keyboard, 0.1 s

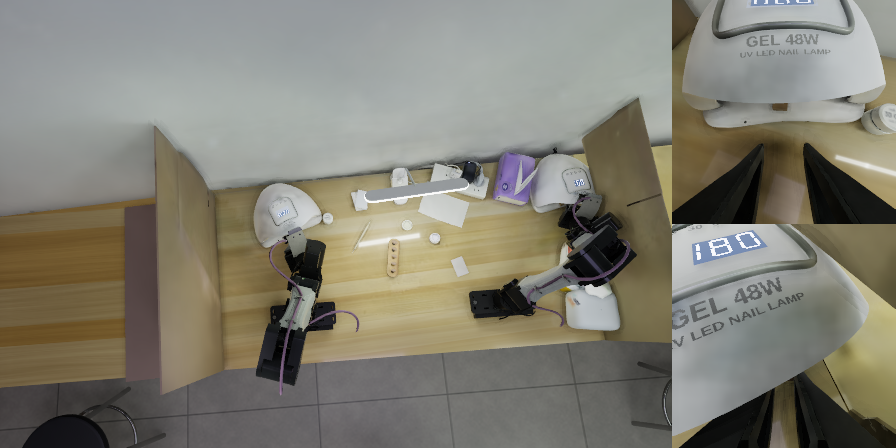R 778 1399 381, 19 63 76, 97 1 -25, 18. L -123 1387 255, -30 69 66, 91 0 42, 39. Camera 1423, 0 97 23, 100 0 0

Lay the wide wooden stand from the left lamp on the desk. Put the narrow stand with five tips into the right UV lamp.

R> z12 L> x1
